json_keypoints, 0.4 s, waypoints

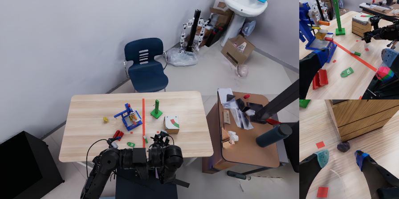R 246 -154 40, 66 -32 -68, -43 -90 1, 46. L 145 123 232, 62 -75 -24, -77 -63 -4, 94. Camera -178 -35 1368, 50 -1 -87, -3 -100 0
{"right": {"points": [166.1, -115.4, 121.0, 259.9, -124.3, 39.8, 231.7, -183.5, 40.2]}, "left": {"points": [70.5, 212.6, 260.5, 101.3, 87.0, 230.2, 189.2, 159.2, 234.2]}}

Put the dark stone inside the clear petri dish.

{"right": {"points": [179.3, -124.9, 98.3, 273.2, -134.1, 17.0, 244.5, -193.8, 17.6]}, "left": {"points": [70.5, 212.6, 260.5, 101.2, 87.1, 230.1, 189.2, 159.2, 234.2]}}
